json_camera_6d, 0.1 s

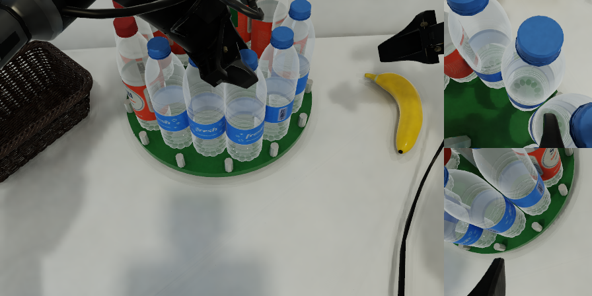R 244 -129 468, -50 4 87, 84 -21 49, 100. L 27 -110 479, 64 33 70, 17 82 -54, 47. Camera 587, -4 -54 -84
{"right": {"position": [0.244, -0.129, 0.468], "rotation": [-0.203, -0.977, -0.067, 0.844, -0.209, 0.495], "gripper": 0.100}, "left": {"position": [0.027, -0.110, 0.479], "rotation": [0.754, -0.461, -0.467, 0.167, 0.823, -0.543], "gripper": 0.047}}

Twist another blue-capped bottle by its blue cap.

{"right": {"position": [0.244, -0.129, 0.468], "rotation": [-0.203, -0.977, -0.067, 0.843, -0.210, 0.496], "gripper": 0.100}, "left": {"position": [0.028, -0.116, 0.472], "rotation": [0.712, -0.549, -0.438, 0.302, 0.803, -0.514], "gripper": 0.047}}
